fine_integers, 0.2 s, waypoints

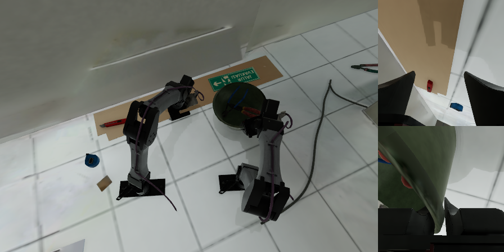R 226 -249 137, 51 -2 -86, -84 -22 -49, 13. L 376 102 72, 30 19 -94, -88 -32 -34, 87. Camera -173 11 945, 46 -1 -89, -6 -100 -2
22582,-24922,13749,-21512,17285,-6034,1293,37592,10212,7176,-23094,15886,-1967,8700

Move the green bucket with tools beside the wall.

22089,-22524,12541,-21408,16484,-4226,5274,36837,10936,5372,-22478,16382,-949,8700
